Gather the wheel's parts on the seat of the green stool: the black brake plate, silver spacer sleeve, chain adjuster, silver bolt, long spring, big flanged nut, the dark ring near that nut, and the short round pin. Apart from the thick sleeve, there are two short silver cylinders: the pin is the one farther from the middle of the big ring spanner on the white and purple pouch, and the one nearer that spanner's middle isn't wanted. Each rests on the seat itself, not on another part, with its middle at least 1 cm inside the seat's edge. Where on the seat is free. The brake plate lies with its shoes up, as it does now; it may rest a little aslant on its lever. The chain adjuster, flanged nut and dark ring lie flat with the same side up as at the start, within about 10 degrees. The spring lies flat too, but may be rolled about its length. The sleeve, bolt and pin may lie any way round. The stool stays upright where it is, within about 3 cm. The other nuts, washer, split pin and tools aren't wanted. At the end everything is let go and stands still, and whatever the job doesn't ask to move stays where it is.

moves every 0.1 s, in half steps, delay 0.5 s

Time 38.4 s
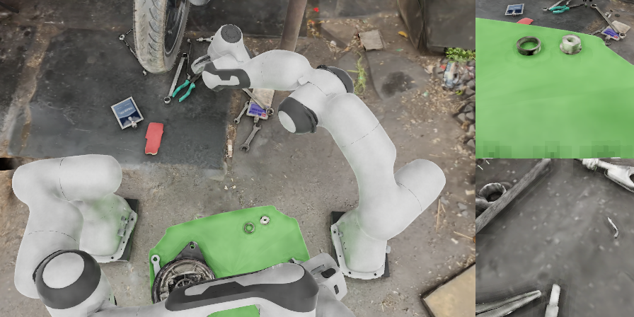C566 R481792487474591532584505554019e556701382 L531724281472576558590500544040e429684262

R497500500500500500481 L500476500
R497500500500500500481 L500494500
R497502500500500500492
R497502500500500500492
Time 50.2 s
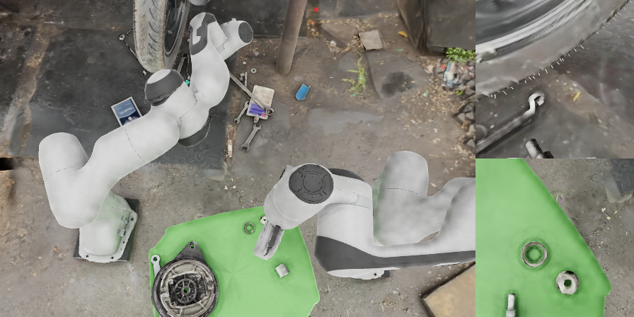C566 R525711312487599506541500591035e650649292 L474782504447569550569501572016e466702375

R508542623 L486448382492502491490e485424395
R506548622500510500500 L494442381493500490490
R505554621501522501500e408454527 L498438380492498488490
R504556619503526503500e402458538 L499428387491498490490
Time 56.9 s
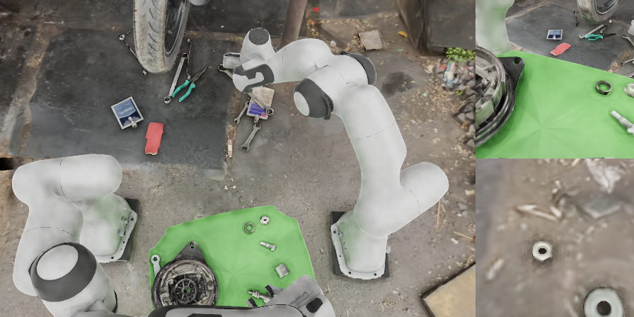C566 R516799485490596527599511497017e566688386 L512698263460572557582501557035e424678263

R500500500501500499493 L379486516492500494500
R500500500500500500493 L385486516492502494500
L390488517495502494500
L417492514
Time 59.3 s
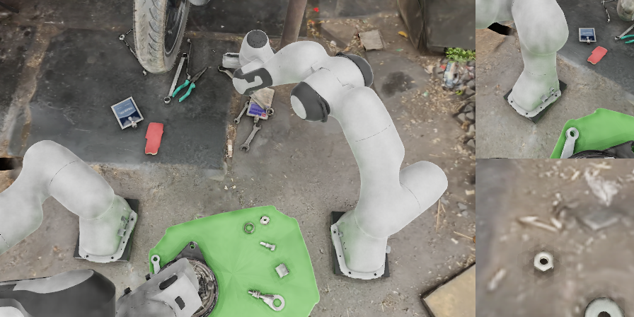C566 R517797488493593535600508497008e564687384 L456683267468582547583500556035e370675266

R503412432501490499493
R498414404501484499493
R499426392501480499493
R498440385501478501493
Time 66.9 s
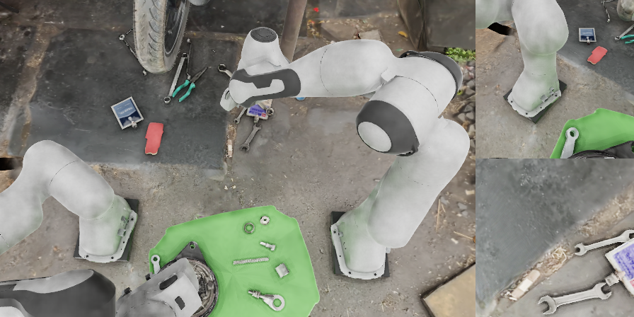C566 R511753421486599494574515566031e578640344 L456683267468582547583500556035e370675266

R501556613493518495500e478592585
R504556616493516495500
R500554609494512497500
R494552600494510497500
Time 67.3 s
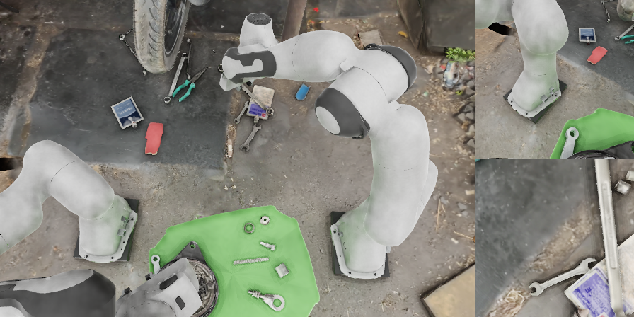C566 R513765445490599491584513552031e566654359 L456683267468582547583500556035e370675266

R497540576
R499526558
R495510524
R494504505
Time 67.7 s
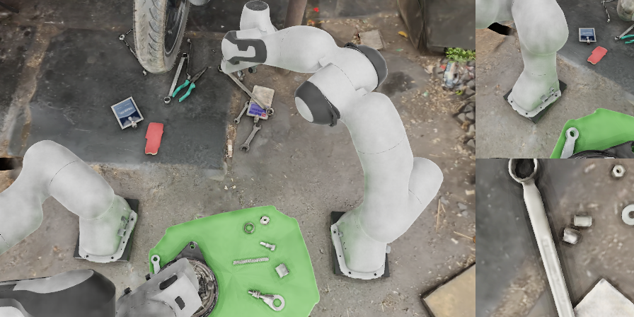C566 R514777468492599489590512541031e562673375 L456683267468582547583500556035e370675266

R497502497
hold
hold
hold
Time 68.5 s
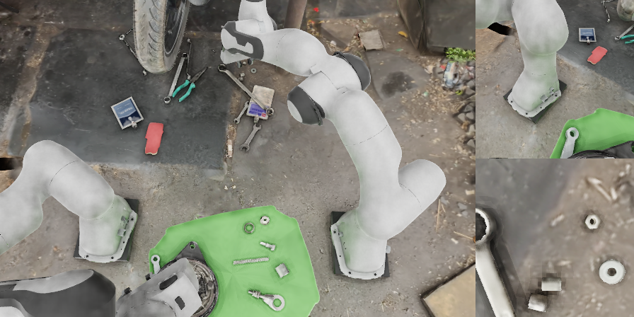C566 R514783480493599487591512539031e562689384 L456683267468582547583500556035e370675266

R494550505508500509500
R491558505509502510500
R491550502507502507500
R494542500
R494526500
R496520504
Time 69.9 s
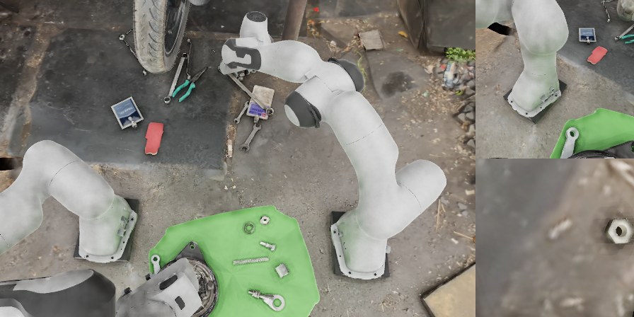C566 R512799481486599494591516539017e561696385 L456683267468582547583500556035e370675266

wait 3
R503472503
R506446503
R509412481
R510402455500500497490
R506410418502502496490
R504420398502504496490
R506434386502506496490
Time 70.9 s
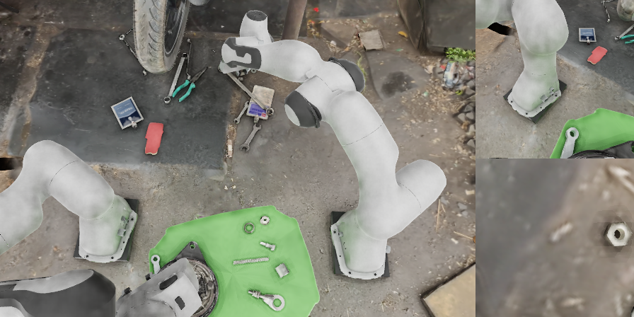C566 R512794482485599494591516539017e561691383 L456683267468582547583500556035e370675266

R506436386502506496490
R503440385502504496490
R502442384503504494490
R505444384503506494490
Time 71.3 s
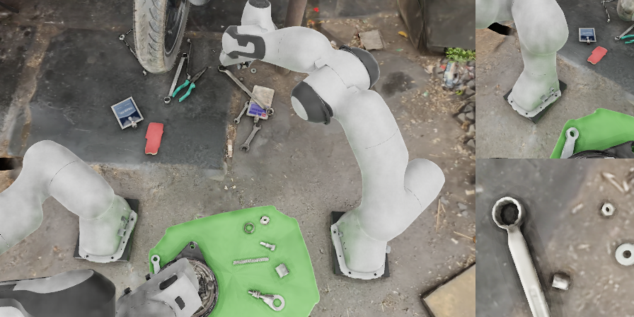C566 R512774468486599493591516537017e563671373 L456683267468582547583500556035e370675266

R506444383502506496490e560430426
R505444384503506497490e569438431
R503442385504506496490
R502444384502506496490
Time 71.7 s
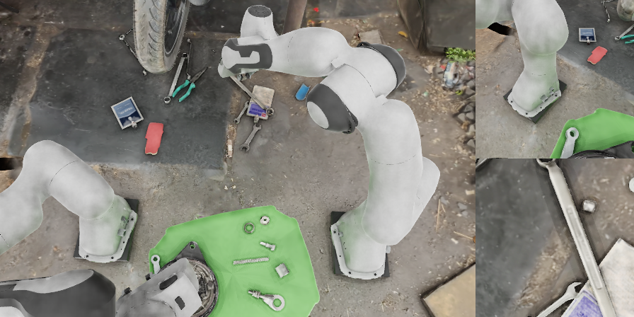C566 R512761444488599494593513534017e568652357 L456683267468582547583500556035e370675266

R502444384502508496490
R505444387502508496490
R503444383503506494490
R501444383502506496490
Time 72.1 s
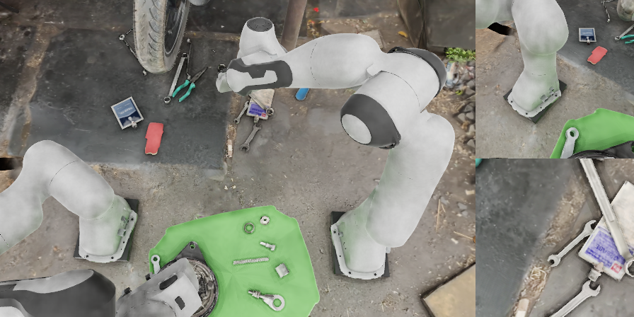C566 R512749420490599496595511530017e580639342 L456683267468582547583500556035e370675266

R502444387502506496490
R505446387502506496490
R503446385502506496490
R506448383503506497490
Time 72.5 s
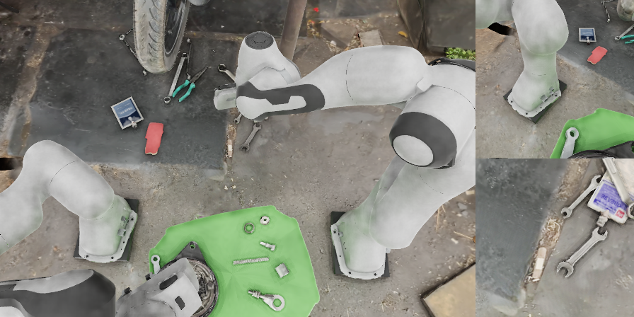C566 R511737395493600497597508525017e596632329 L456683267468582547583500556035e370675266

R509452383503506497490
R515458380502506496490e562514449
R518462380502506496490e556516451
R526470381502506496490
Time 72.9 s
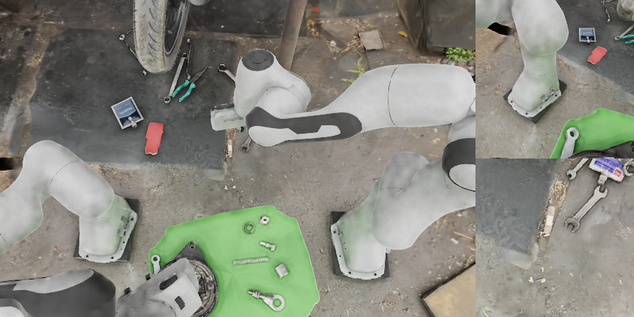C566 R511725371495600497598505520017e612631319 L456683267468582547583500556035e370675266

R533478380501506499490
R542492380501506499490
R546500382501506499490
R550516386
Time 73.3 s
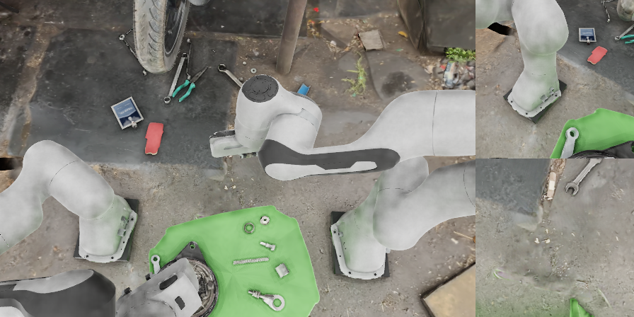C566 R513715345498600499599502516017e625634310 L456683267468582547583500556035e370675266

R548526390501504499490
R536552424e530520486
R520566454e506508486
R506564489
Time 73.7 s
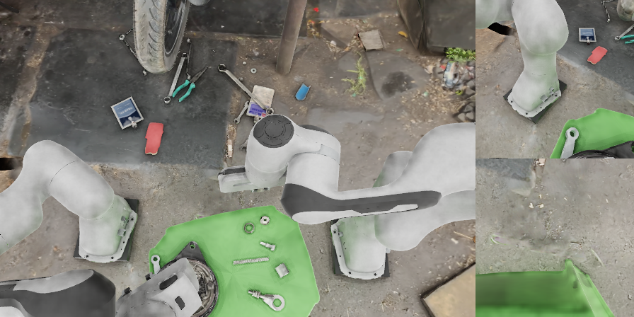C566 R521713320499600500599501512017e638639305 L456683267468582547583500556035e370675266

R500550497
R497524500
R499508499
hold
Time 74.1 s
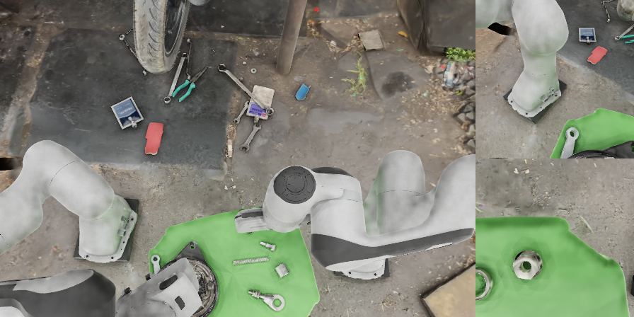C566 R529722302500600501599500510017e645643303 L456683267468582547583500556035e370675266

hold
hold
R501500501500500500515
R501500501500500500515
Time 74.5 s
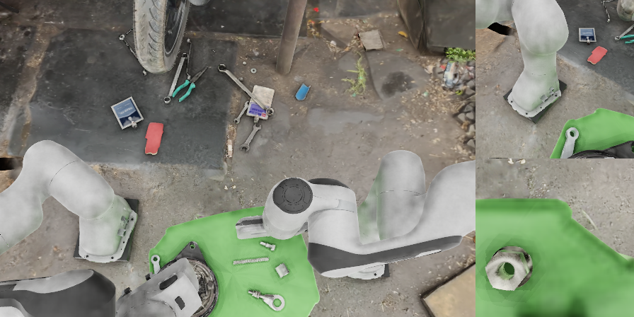C566 R529728302500600500599500510017e643642302 L456683267468582547583500556035e370675266

R501500501500500500515
hold
hold
hold
hold
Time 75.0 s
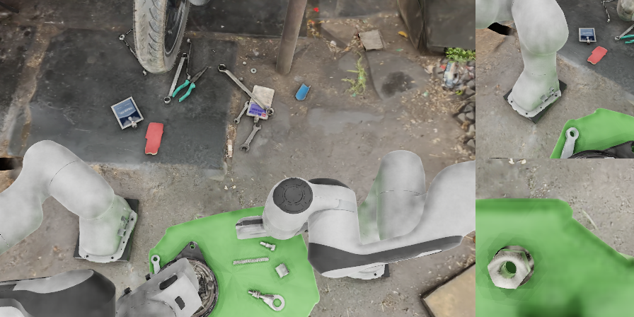C566 R529728302500600500599500510031e644642302 L456683267468582547583500556035e370675266

R500472500
R500442500
R494400481
R489386464
R478388438
R473398424
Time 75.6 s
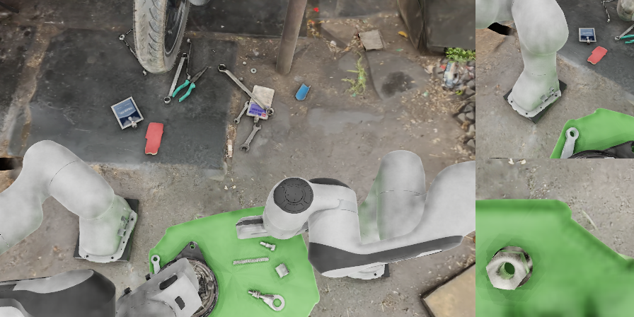C566 R529727302500600500599500510032e645642302 L456683267468582547583500556035e370675266

R467412414
R468416415e453480484
R476436435e461486484
R481454452
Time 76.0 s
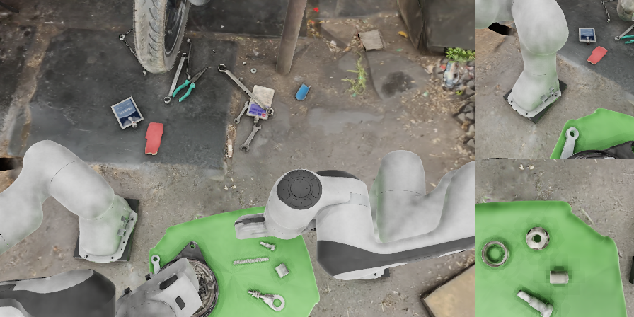C566 R527704295499600500599501511032e646643302 L456683267468582547583500556035e370675266

R488480478
R495494494
hold
hold
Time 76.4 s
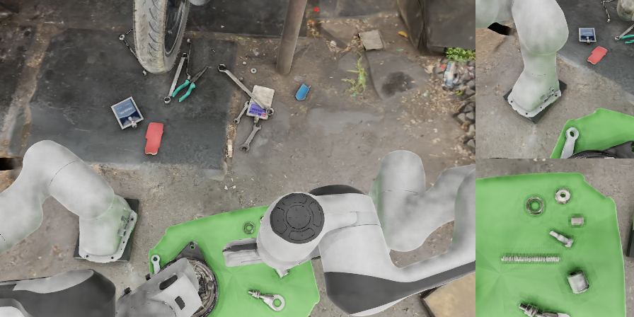C566 R521687277500600500599500511032e640640301 L456683267468582547583500556035e370675266

hold
hold
hold
hold
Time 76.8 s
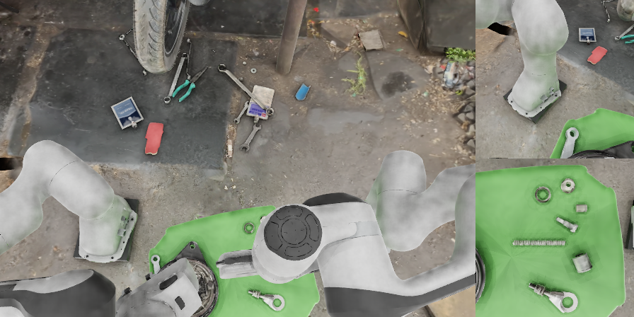C566 R520684275500600500599500511032e637639300 L456683267468582547583500556035e370675266

hold
hold
hold
hold
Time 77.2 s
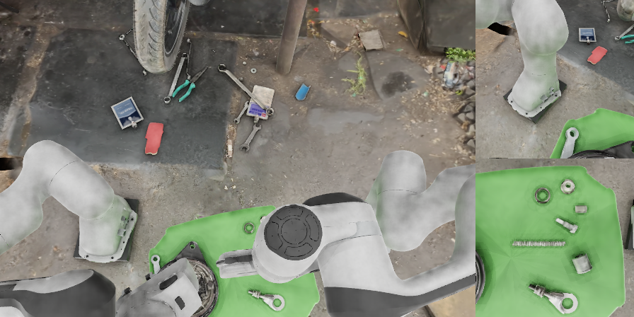C566 R520684275500600500599500511032e637639300 L456683267468582547583500556035e370675266

hold
hold
hold
hold
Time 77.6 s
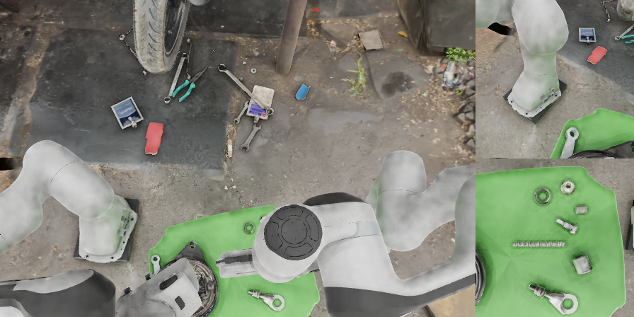C566 R520684275500600500599500511032e637639300 L456683267468582547583500556035e370675266

done
